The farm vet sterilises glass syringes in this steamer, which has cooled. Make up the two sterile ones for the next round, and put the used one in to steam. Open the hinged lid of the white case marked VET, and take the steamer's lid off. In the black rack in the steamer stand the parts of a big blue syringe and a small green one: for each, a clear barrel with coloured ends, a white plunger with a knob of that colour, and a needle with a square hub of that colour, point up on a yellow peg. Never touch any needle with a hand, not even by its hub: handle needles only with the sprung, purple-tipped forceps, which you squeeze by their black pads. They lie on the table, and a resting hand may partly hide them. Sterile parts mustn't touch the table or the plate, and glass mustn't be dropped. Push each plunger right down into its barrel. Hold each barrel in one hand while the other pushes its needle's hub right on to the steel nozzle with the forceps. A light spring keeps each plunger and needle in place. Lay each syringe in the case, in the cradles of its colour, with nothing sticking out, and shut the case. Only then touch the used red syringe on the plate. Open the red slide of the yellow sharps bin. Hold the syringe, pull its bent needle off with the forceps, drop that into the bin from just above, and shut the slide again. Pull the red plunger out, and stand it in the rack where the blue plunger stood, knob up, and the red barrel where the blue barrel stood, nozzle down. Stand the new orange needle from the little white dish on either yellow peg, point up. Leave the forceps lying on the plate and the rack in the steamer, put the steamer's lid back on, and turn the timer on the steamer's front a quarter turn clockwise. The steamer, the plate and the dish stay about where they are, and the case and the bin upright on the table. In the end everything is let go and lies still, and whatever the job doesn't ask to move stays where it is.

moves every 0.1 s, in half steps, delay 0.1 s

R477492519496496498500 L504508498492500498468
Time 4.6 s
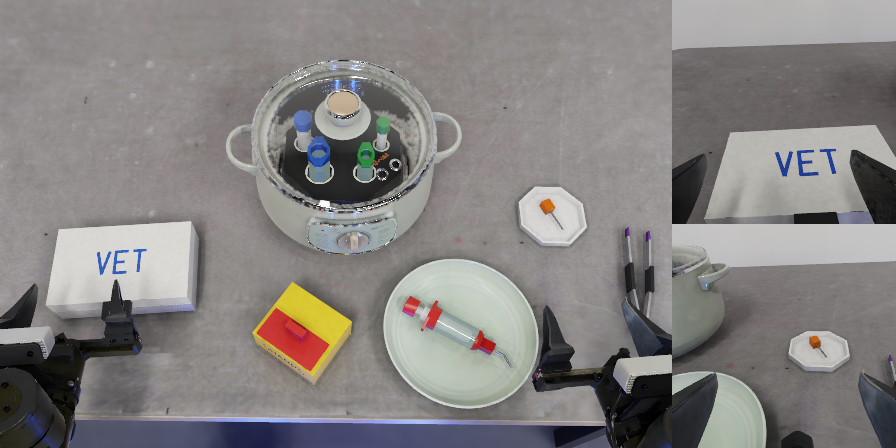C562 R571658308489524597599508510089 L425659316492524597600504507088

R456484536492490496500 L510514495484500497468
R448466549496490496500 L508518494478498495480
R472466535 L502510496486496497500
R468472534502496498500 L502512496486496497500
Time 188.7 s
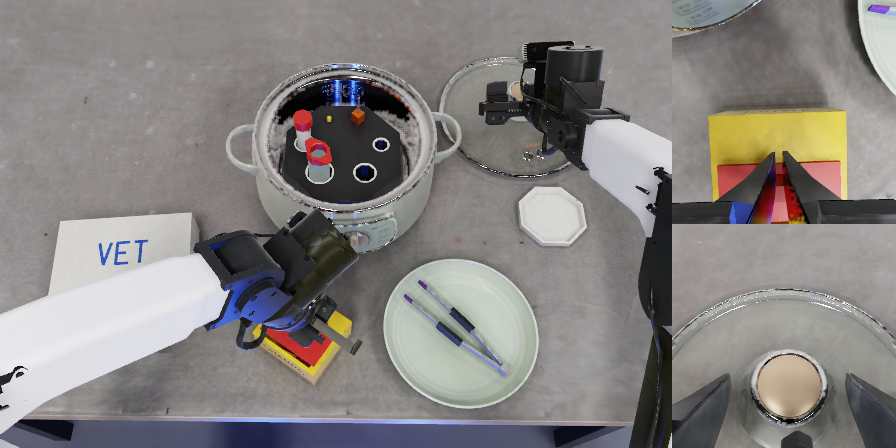C562 R571676399497565576600499504065 L492673310515596522581501441004

R498500500500500500460 L494504492
R498500500500500500460 L494504492
R498500500500500500460 L494504492
R498500500500500500460 L496504492
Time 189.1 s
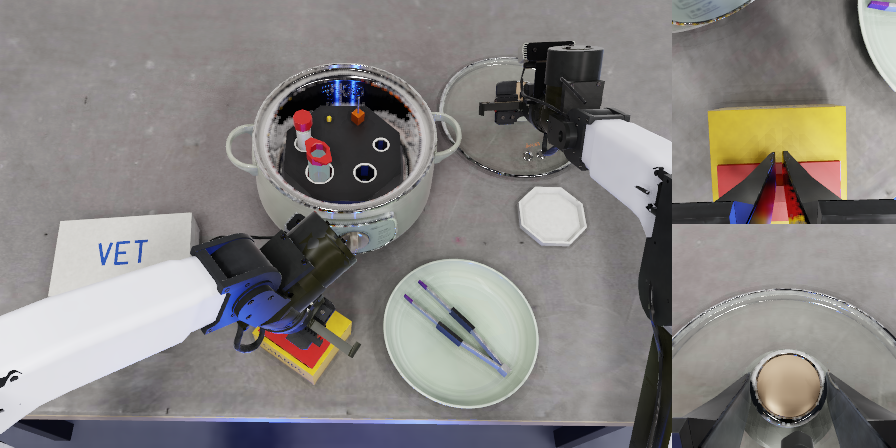C562 R571676399497565576600499504045 L492673310515596522581501441004

R498470500 L496504494
R500440500 L496504494
R500416500 L496504494
R498416504508500502490 L496504494
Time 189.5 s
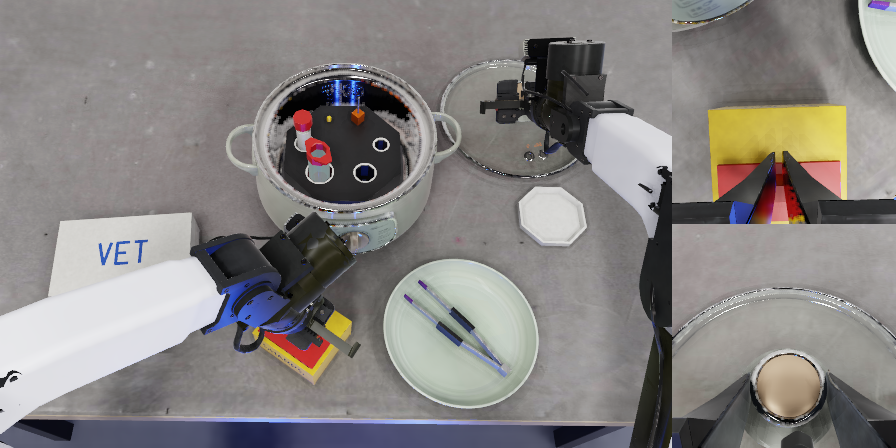C562 R571675397497570572600499504045 L491673310515596522581501442004

R499378514514500501490 L500474502
R497344516516500501490 L507444510
R499340514516500501490 L513454513506492498500
R499354512518500501490 L510484507514486497500
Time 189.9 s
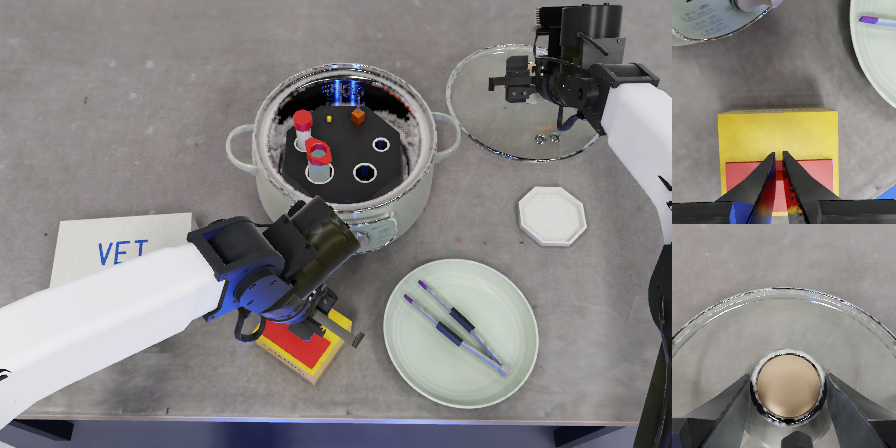C562 R571660398498570572600499504045 L493666311515596522582501442004

R498380508512500501490 L508498508518482497500
R498412504508500502490 L509496512516484495500
R492410502512498501490 L511494515518482495500
R486402501512496501490 L515496515522480495500
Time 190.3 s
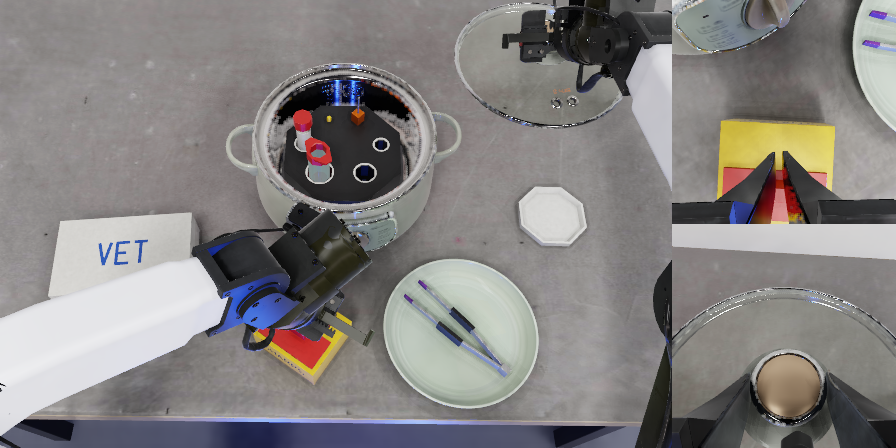C562 R572645398498569573600500504045 L494666312514594532586504450004

R482396501512496501490 L515496515522480495500
R462404496514492501490 L515494517524478495526
R443426485512488501490 L515494517528476495526
R447444483510488501490 L513496515524478495515
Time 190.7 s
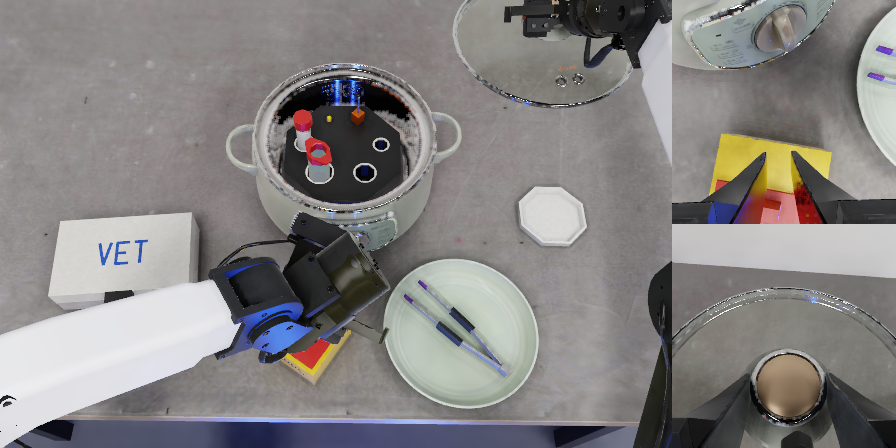C562 R568634397496568573600500506045 L497665314511588546592509461021

R441442481514486501490 L511496515522480495500
R437442479518486501490 L511496515520480495500
R431448478518484501490 L511496513522480495500
R447448489518488503490 L507496512516484495500
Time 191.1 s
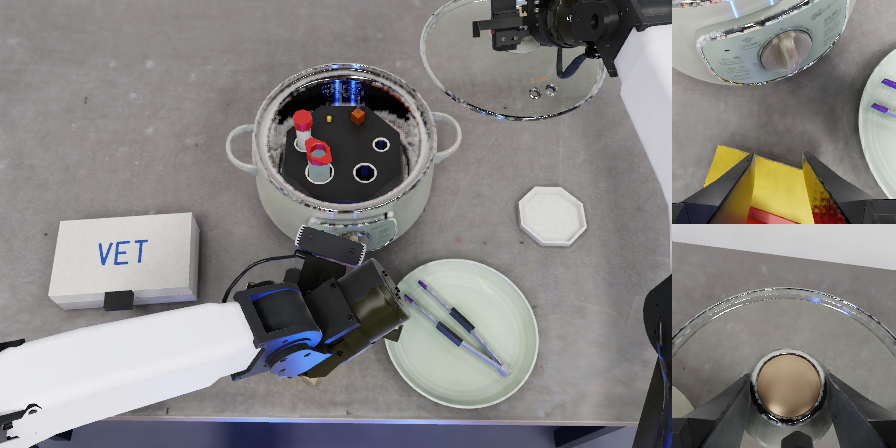C562 R554634390489570570599500516045 L499665316507580559596511474029

R445446491520488505490 L507494512518484495500
R441446487520486505490 L509494514520482495500
R431446482520486503490 L511494513522480495500
R443446487520488505490 L507494512518484495500
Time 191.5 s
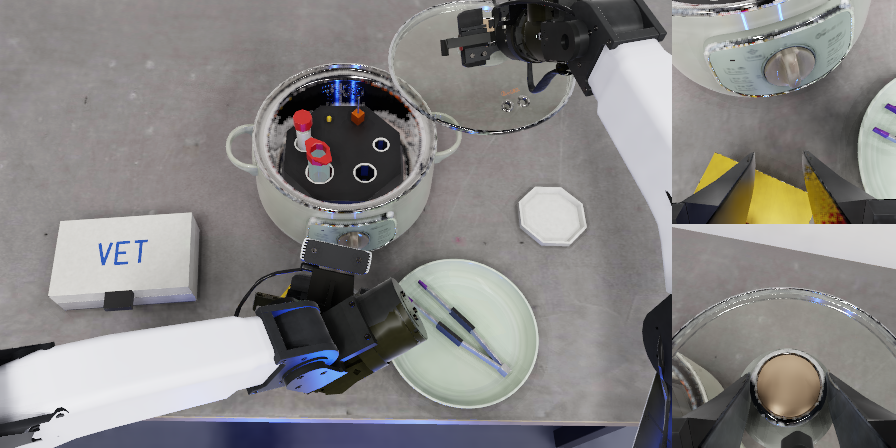C562 R545634386484569570597500523045 L501665317503575566598511483029

R443446487518488505490 L509492514518484495500
R439446485518486505490 L511492513520482495500
R433448481518486505490 L513492513522480495500
R443448487518488505490 L509492510518486495500
